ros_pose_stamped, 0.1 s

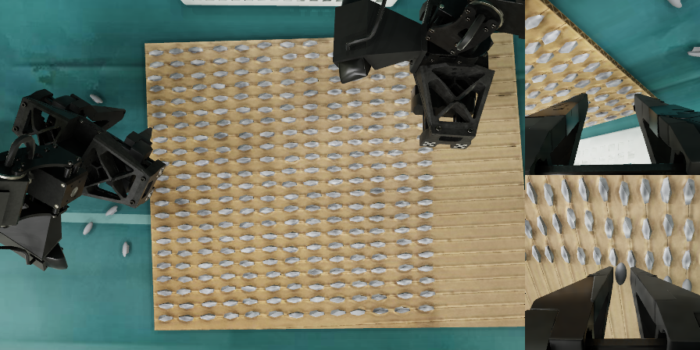R 111 -153 60, -23 2 -97, 97 -6 -23, 6. L 79 186 58, 36 -23 -90, 52 85 -1, 29. Camera -5 10 686, 5 3 -100, 1 -100 -3
right_pose: {position: {x: 0.1106, y: -0.1533, z: 0.0603}, orientation: {x: -0.724, y: -0.680, z: 0.077, w: 0.086}}
right_gripper: {position: 0.0064}
left_pose: {position: {x: 0.0790, y: 0.1860, z: 0.0585}, orientation: {x: 0.262, y: 0.939, z: -0.065, w: 0.212}}
left_gripper: {position: 0.0290}

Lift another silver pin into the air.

right_pose: {position: {x: 0.1180, y: -0.1799, z: 0.0493}, orientation: {x: -0.704, y: -0.707, z: 0.050, w: 0.045}}
right_gripper: {position: 0.0027}
left_pose: {position: {x: 0.1006, y: 0.2219, z: 0.0437}, orientation: {x: 0.268, y: 0.942, z: -0.053, w: 0.194}}
left_gripper: {position: 0.0284}
